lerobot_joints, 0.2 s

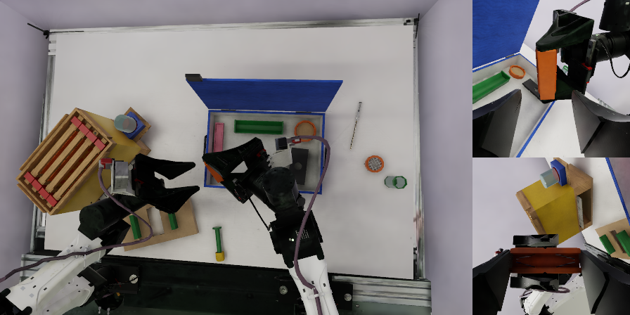R joints 20 80 59 -9 -31 90, 338 -64 236, 53 73 -43, -47 -17 -87, 79. L joints -33 89 37 65 27 -38, 316 -3 247, 51 -84 19, -78 -35 52, 59. Camera 327 -194 896, 5 13 -99, 4 -99 -13
{"right_j1.pos": 20.5, "right_j2.pos": 79.7, "right_j3.pos": 59.1, "right_j4.pos": -9.2, "right_j5.pos": -31.3, "right_j6.pos": 89.7, "right_grip.pos": 78, "left_j1.pos": -32.5, "left_j2.pos": 88.9, "left_j3.pos": 36.9, "left_j4.pos": 64.8, "left_j5.pos": 26.8, "left_j6.pos": -37.8, "left_grip.pos": 58}

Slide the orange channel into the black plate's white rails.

{"right_j1.pos": 20.5, "right_j2.pos": 79.7, "right_j3.pos": 59.1, "right_j4.pos": -9.2, "right_j5.pos": -31.3, "right_j6.pos": 89.7, "right_grip.pos": 37, "left_j1.pos": -35.8, "left_j2.pos": 90.2, "left_j3.pos": 38.8, "left_j4.pos": 63.3, "left_j5.pos": 21.4, "left_j6.pos": -36.0, "left_grip.pos": 57}
